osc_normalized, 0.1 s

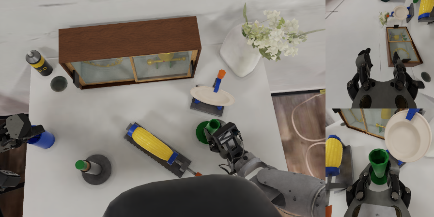R 368 -163 102, 82 46 -35, 49 -87 -1, 37. L 368 325 300, 34 -94 0, 0 0 -100, 60. Camera 188 12 975, 28 -3 -96, -9 -100 0

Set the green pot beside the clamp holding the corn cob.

[0.005, 0.026, -0.007, 0.000, 0.000, 0.000, 1.00, 0.000, 0.000, 0.000, 0.000, 0.000, 0.000, 0.00]
